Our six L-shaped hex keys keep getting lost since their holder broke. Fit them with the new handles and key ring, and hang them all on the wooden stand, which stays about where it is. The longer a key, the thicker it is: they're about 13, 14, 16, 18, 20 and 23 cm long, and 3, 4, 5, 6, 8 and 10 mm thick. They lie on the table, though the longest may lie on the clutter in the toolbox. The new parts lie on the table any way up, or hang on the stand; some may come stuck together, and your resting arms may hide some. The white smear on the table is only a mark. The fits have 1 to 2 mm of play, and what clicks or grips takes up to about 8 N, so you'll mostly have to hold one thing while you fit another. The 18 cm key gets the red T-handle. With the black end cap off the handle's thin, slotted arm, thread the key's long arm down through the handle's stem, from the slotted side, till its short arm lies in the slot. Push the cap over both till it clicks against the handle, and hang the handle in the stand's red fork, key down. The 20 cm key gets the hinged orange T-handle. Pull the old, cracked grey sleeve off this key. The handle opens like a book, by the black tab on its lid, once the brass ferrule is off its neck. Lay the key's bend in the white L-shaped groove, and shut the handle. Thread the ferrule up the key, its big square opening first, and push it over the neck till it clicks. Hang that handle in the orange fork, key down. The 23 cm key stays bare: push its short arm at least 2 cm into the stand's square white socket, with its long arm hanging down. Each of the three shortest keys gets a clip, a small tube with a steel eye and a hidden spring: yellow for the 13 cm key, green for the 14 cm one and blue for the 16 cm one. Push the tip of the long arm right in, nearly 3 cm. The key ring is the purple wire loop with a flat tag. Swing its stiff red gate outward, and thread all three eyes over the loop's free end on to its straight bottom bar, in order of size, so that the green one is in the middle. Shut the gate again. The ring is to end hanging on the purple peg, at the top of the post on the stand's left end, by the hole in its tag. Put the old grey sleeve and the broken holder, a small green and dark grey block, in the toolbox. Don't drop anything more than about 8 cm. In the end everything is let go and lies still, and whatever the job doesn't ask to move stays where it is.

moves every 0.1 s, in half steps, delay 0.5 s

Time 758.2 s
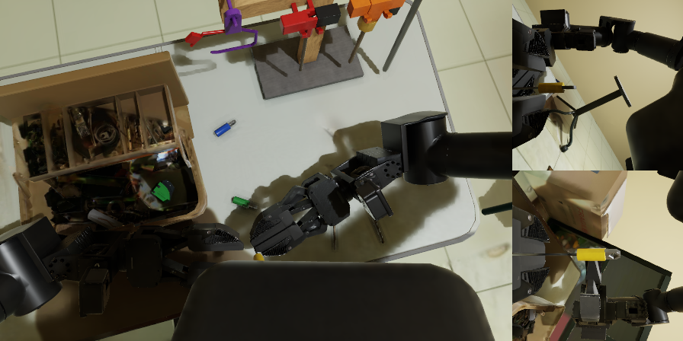C577 R505672258417511446447457573003e617616277 L500656252600508499496543410029e395607206

R494500519494510500498e504510489 L490492530496496505500
R494500519494510500498e504510489 L491492529496494507500e499494491
R493500521494510500498 L491490529496494507500e497494489
R493500521494510500498 L489490528496496505500
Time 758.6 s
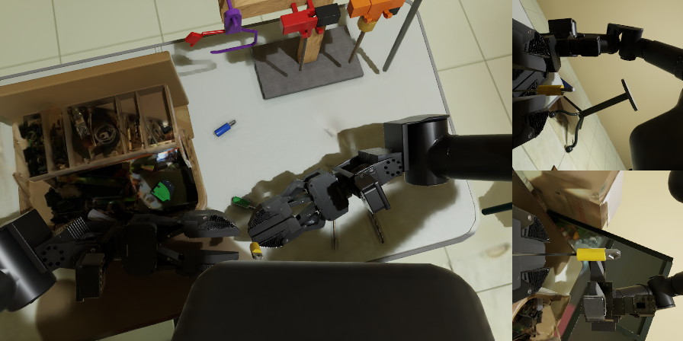C577 R504671262413509451452461578003e617617276 L499655257599512501496540408029e395605205

R493500521494508500498 L491492529496496505500
R496500513496504499498 L494496519
R494500511496506499498 L492494518499496504500
R493500517494508500498 L490494524496496505500
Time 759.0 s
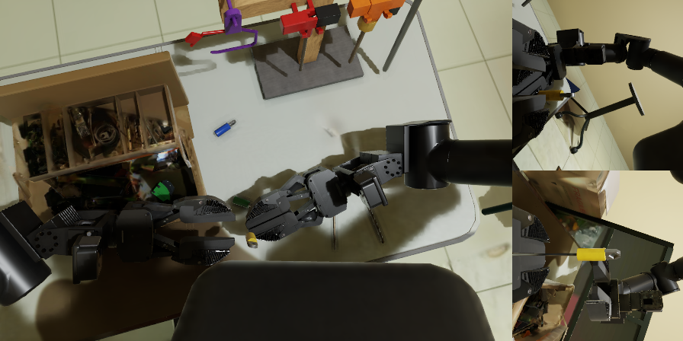C577 R503671265410506456457465583003e618619275 L497653263599516504497537407029e394603205

R494500519494508500498 L491490529496496505500
R494500519494508500498 L491490529498496506500
R493498521494510500498 L489492528498496508500
R494500519494510500498 L488490530496496507500
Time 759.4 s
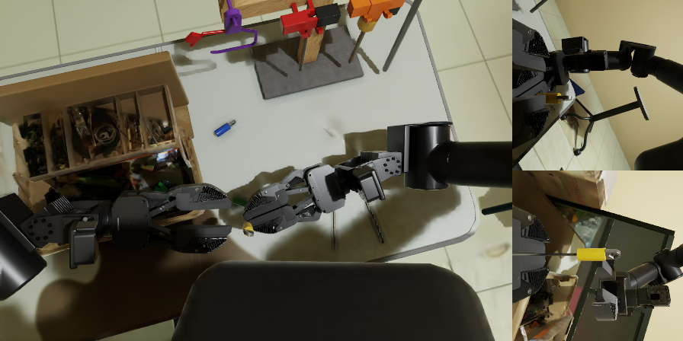C577 R502671269408505461462468587003e618619275 L496652267598519505499535406029e394602205

R492498518494510500498 L490490530496494505500
R494500511496506501498 L494494519
R496498513496506501498 L493494517499498504500
R495498517494508500498 L490494524496496505500
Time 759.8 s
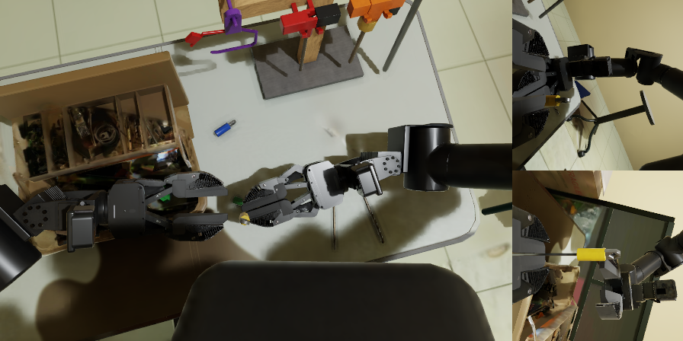C577 R501671272406503466467472590003e618620274 L494651273597523507500532405029e393601205

R493498521494508500498 L490490530496494505500
R492498518494508500498 L491490529496496505500
R491500520494510500498e504508489 L491490529496496505500
R492498518494510500498e506508489 L492490531496496505500
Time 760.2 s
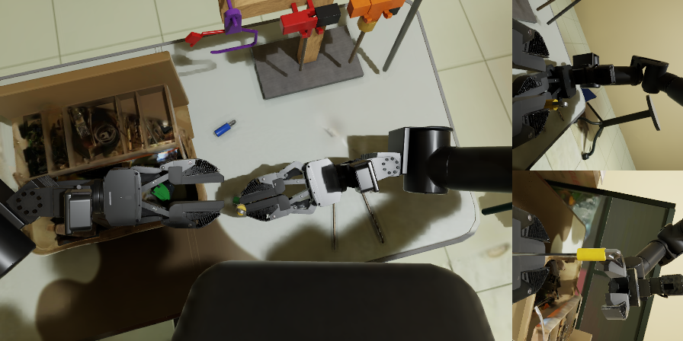C577 R500672275404502472472476593003e618620274 L493649277596526509501530405029e393599206

R494498519492508499498 L493490529496496507500
R496496513496506501498 L496492518
R494498511496506501498 L496490518499498504500
R493498515494508500498 L493492523497496503500
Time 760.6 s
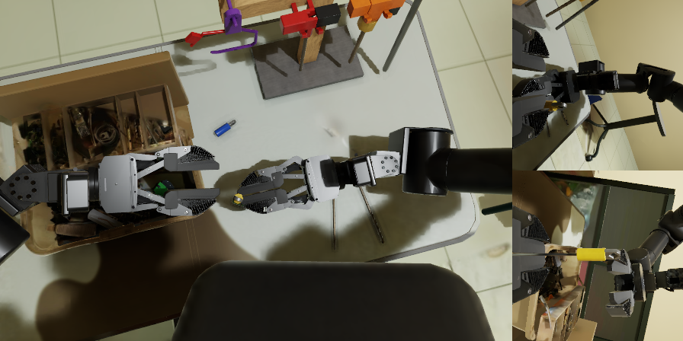C577 R498672279403501478478480595003e618621273 L491648282595530511503527404029e393598207

R492498518494508500498 L493490529498496506500
R492496518494508500498 L490492530496496505500
R491498520494508500498 L490488530496496505500
R492496518494508500498 L490490530496496505500
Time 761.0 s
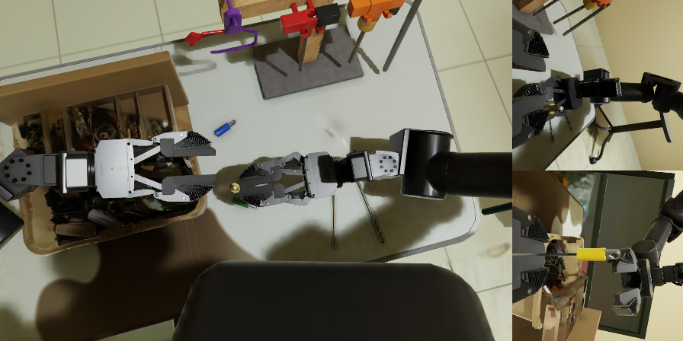C577 R497672282401500483484484597003e618622272 L490647287593534513504524403029e393597208

R492498518494510500498 L493490529498496506500e503506509
R494498511496506501498 L494494519e503508503
R494498511496506501498 L495494517499498504500
R493498517494508500498 L493496523496496505500
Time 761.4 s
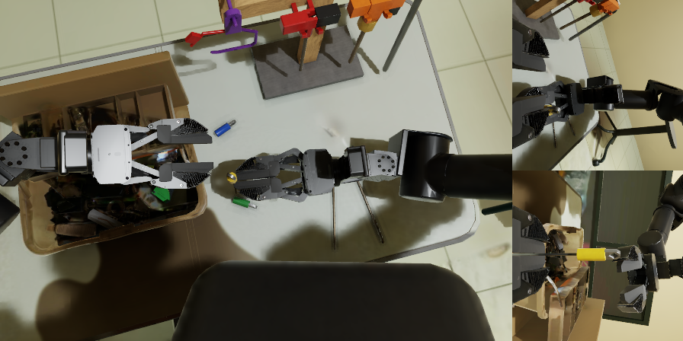C577 R496672286401500489489489599003e618622272 L488645292592537514506522403029e393597210

R492496518494508500498 L492490531496494505500
R492496518494508500498 L491490529496496505500
R492496518493508502498 L491490529496496505500
R490498518493508502498e501510492 L490490530496496505500
